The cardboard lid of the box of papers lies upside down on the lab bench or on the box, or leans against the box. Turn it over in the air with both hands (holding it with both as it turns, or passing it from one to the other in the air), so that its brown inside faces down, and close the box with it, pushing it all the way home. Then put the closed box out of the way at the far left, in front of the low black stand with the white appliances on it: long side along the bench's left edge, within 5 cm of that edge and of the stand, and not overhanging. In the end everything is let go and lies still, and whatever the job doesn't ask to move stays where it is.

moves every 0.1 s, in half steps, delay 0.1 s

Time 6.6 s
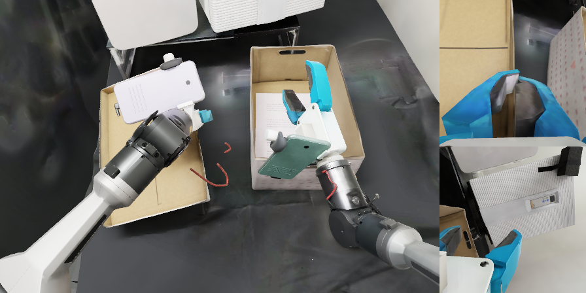C556 R534607363480481596521403485086 L476632367507562578594470516002

R478474458524508439500 L493330520532488454499
R480476459524508439500 L491326516532488454499
R478478458522508437500 L486326510532490452499
R478478458522508437500 L483324503532492452499
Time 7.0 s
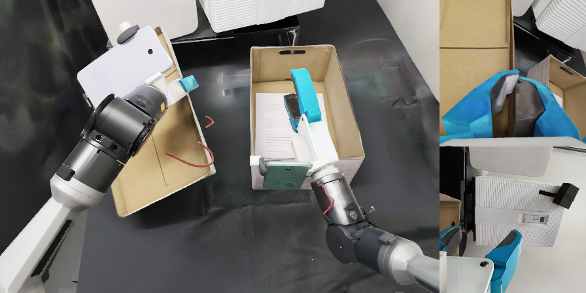C556 R529605357475478594486404474086 L473609371511548587583447518002

R477482459522508437500 L481324492532492452499
R477486459522508437500 L478322487532492452499
R476488461524508439500 L475320477533494450499
R476490461524506439500 L475320470533496447499
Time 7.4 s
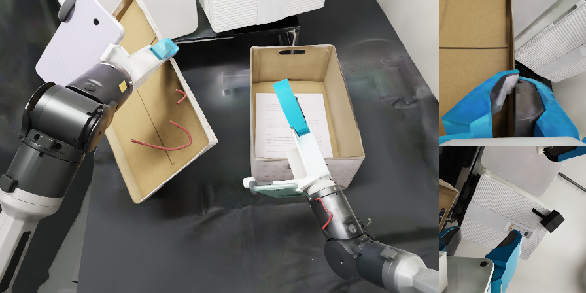C556 R525605351470478593457416467086 L468589371514535593569430516002

R476492461523506440500 L475322463531498446499
R475494460523506440500 L475322455532498444499
R475496460526506440500 L475324445532500442499
R475498460526506440500 L475324438531502439499
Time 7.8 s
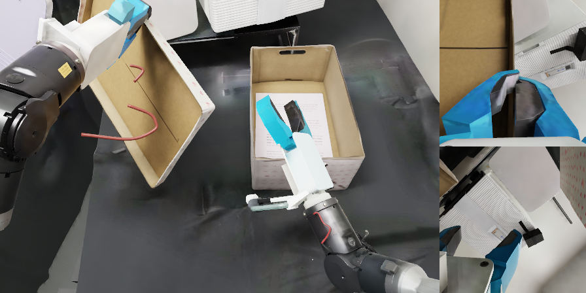C556 R519606344463480591428444459086 L462564366516517597545411508002

R473500461526504440500 L482328428529506432499
R473502461526504440500 L490332421525510427499
R474502464525502444500 L507360424516514423499
R475502465525502447500 L525388430507520421499
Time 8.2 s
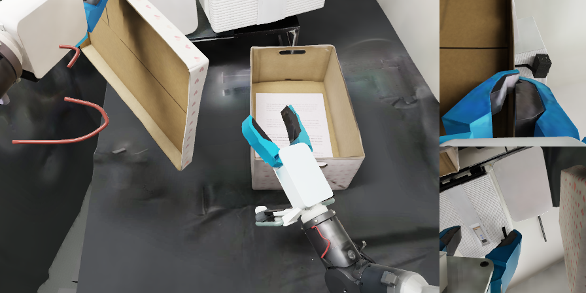C556 R514608338457482589414477454086 L458542357519501598512401499002

R479502468524502453500 L547438448493524427499
R482504470521502456500 L564476462483526431499
R484502474519502462500 L571506477476524444499
R486502478519500467500 L574520486473524451499
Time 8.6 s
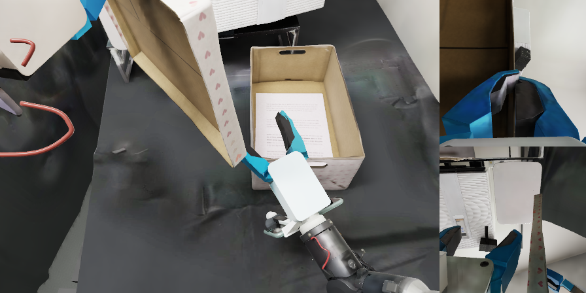C556 R510610334452485586412505452086 L465539352529502596479403508002

R489500480516500474500 L570526491475520463499
R491500481513500478500 L565526495479518468499
R490498483513498482500 L553516494484514474499
R496496488509500487500 L542506493489512477499
